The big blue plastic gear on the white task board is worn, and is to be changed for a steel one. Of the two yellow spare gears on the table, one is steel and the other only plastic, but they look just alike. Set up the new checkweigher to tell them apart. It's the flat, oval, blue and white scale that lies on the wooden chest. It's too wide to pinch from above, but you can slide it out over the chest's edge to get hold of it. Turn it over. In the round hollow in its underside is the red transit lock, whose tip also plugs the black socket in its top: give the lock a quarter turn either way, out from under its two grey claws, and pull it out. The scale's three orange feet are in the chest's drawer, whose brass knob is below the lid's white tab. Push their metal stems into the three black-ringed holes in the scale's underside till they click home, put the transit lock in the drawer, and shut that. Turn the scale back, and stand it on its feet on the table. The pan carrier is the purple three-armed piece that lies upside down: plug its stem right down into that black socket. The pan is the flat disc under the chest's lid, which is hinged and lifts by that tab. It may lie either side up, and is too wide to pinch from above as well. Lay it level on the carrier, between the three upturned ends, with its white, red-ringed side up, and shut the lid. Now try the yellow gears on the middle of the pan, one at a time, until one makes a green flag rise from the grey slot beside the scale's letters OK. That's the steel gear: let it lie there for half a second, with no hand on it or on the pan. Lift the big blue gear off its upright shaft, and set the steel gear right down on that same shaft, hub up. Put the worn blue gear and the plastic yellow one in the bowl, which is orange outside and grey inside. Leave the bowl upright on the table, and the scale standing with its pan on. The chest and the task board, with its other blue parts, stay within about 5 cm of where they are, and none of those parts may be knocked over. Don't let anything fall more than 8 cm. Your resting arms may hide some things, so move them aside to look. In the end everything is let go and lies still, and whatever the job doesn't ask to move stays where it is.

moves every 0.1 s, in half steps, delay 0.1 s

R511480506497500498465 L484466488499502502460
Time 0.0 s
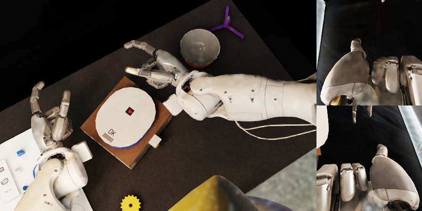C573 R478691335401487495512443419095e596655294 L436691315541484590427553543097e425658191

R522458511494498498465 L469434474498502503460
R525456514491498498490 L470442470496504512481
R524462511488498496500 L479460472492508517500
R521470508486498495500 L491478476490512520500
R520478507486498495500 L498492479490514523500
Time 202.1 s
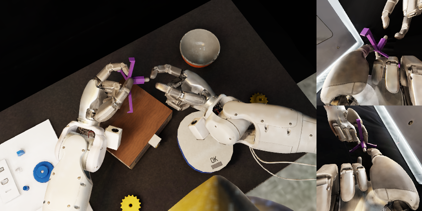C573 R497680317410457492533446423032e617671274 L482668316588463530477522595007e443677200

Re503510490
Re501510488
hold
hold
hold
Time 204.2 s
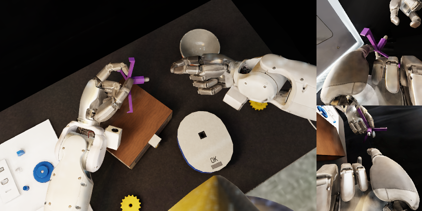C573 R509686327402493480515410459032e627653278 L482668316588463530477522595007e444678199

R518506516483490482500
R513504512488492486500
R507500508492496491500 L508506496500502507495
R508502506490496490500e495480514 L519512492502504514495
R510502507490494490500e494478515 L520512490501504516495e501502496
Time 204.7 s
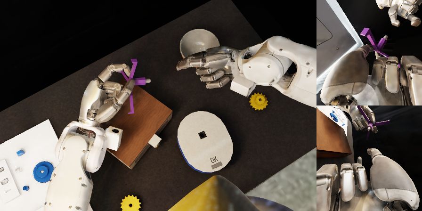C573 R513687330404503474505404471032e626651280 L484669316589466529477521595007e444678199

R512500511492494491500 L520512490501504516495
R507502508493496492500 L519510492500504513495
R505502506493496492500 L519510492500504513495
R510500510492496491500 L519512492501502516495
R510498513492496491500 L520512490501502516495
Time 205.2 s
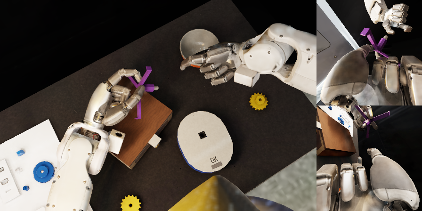C573 R515689332405509469497402479032e624644284 L489673313594479525478517596007e443678198

R509498512492494491500 L520512490501504516495
R506498509493496492500 L516510492500504513495
R507496510493496492500 L518510493500504513495
R508500509492494491500 L520512493501504516495
R507498510492494491500 L520512490501504516495
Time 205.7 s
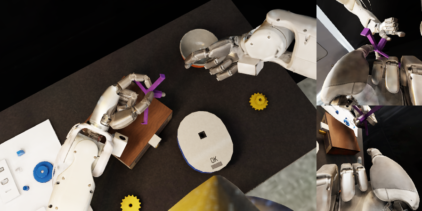C573 R518690334408514463490401488032e619631290 L495676311597492521480514597007e441677198

R507500510492496491500 L520512490501502516495
R506500509494496491500 L518510493500502513495
R502498504496498495500e473464509 L518510493500504513495
L520512490501504516495
L520512490501504516495
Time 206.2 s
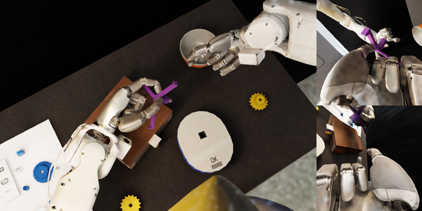C573 R519690336410518460483402493032e611619294 L501679308598506518481511598007e440675198

L520512490501504516495
Re481474506 L518510493500502513495
Re475468506 L518510493500502513495
L520512490502504514495
L520512490501504516495
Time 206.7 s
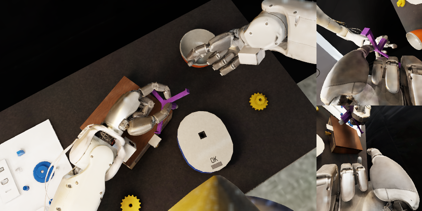C573 R519690336410518460483402493032e608615294 L506682306597519515483508598007e438674198

L522512491501504516495
Re478476503 L518510493500504513495
Re472470504 L519510492500504513495
L520510490501504516495
L520512490501504516495
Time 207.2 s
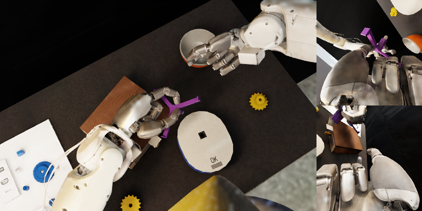C573 R519690336410518460483402493032e604611295 L512685303594532511486505599007e438672199

L522512491501504516495
Re478480503 L519510492500504513495
Re473476502 L519510492500504513495
L522512491501504516495
L523512490501504516495
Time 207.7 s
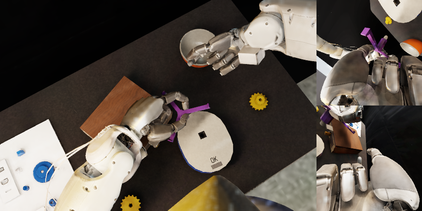C573 R519690336410518460483402493032e601608295 L517689301589545508489503599007e437671201

L523512490502504514495
Re479484502 L519510492500504513495
Re473482502 L519510492500504513495
L520510490502504514495
L523512490501504516495
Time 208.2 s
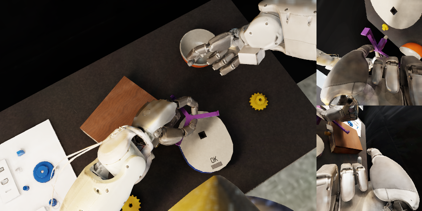C573 R519690336410518460483402493032e598606295 L523692298582557505493501600007e438670204

L523512490501504516495
Re482488501 L519510492500504513495
Re477486500 L518512493499502512495
L518516493500502513495
L516516492502504511495
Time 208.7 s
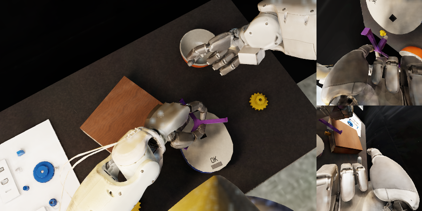C573 R519690336410518460483402493032e595604295 L528696296574567503496501600007e439669207

L516514492500504510495
L515514494500502510495
Re480490500 L511510496500502507495
Re477488500 L507510498
L504512498500502503495
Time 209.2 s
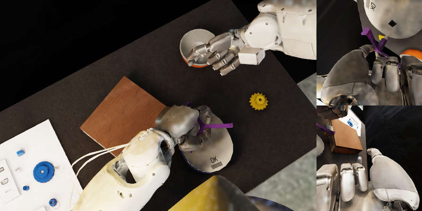C573 R519690336410518460484402493032e593603295 L532699294568573501498500600007e440669209

L504512498
L503512500500500503495
L504510498
Re484494501 L504508498
Re482492501 L503508500502500501495
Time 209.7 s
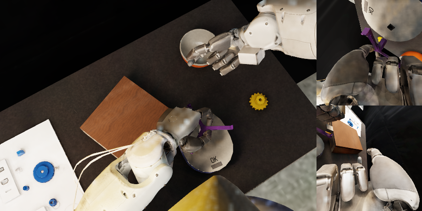C573 R519690336410518460483402493032e592602295 L533703294567575501499500600007e441670209

L503508500
L503506500
L503506500499502502495
L503506500
L503506500
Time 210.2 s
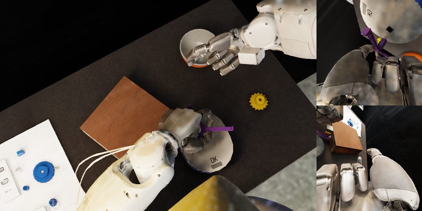C573 R519690336410518460483402493032e590601295 L533705294565576500499500600007e442670210

Re486496499 L501506498
Re483494500 L501506498502500501495
L503506500
L503506500
L503506500500500503495
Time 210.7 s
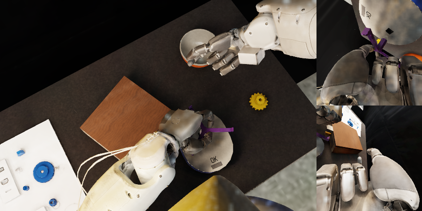C573 R519690336410518460483402493032e588601295 L534706293565576501499500600007e442670210

L503506500
hold
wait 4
L500502500
L500506500
L500506500
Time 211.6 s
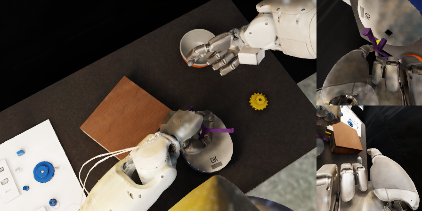C573 R519690336410518460483402493032e588601295 L534708293564577501499500600007e443671210

L502506501
L502506501
L501506498
L501506498497500500495
L502506501
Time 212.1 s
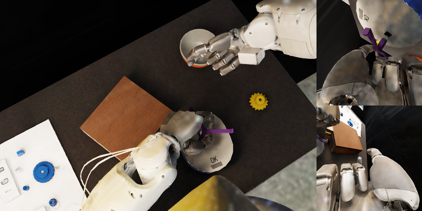C573 R519690336410518460483402493032e588601295 L534710293564577500499500600007e443671210

L502506501
L500506500
L500506500
L500506500
L500504500
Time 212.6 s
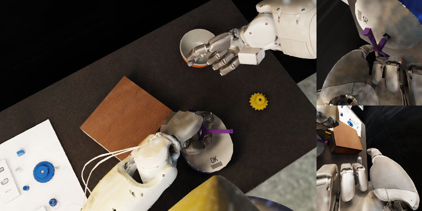C573 R519690336410518460483402493032e588601295 L534711294564577500499501600007e444671210

L500506500
L500506500
L501506498
L501506498
L500506500
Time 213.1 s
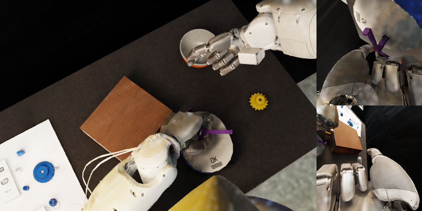C573 R519690336410518460483402493032e588601295 L534713294564577500499501600007e444672210

L500506500
L500506500
L500506500
L500506500
L500506500
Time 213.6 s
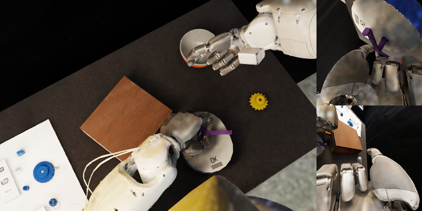C573 R519690336410518460483402493032e588601295 L534714294564577500499501600007e444672210

hold
L501504498
L501506498
L500506500
L500506500
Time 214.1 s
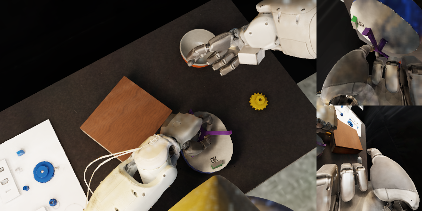C573 R519690336410518460483402493032e588601295 L534716294564577500499501600007e445673210

L500506500
L500500500
hold
hold
hold
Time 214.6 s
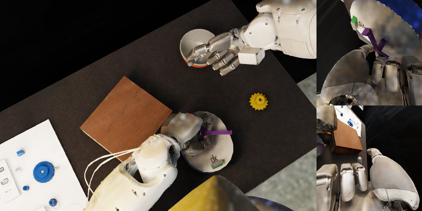C573 R519690336410518460483402493032e588601295 L535716294564577500499500600007e445673210

hold
L500500500500500500519
L500498500500500500519
L500498500500500500514
hold
L496480502
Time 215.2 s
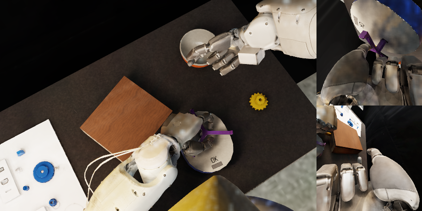C573 R519690336410518460483402493032e588601295 L535716294564577500499501600022e445672210

L492462501
L490456500501500498529
L490456500501500498529
L494476501500500500514
L499496502
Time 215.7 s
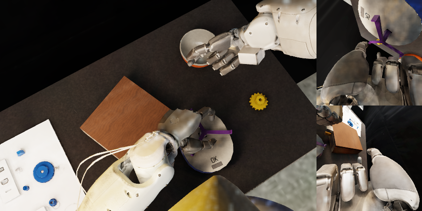C573 R519690336410518460483402493032e588601295 L533706294564577500500500600049e442670210

hold
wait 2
L497494498505506506500e495490504
L481484488516520525500e477466510
L457478480528538546500e461436515
L431474475532548564500e451412515
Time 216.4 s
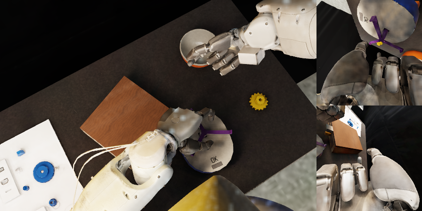C573 R519690336410518460483402493032e588601295 L530704292553585500512493599050e438664211

L407474474530546573500e450398510
L390472477528540576500e453394499
L385470483521532571500e463402492
L402470491514522558500e474420488
L438478496509510534500e486452492
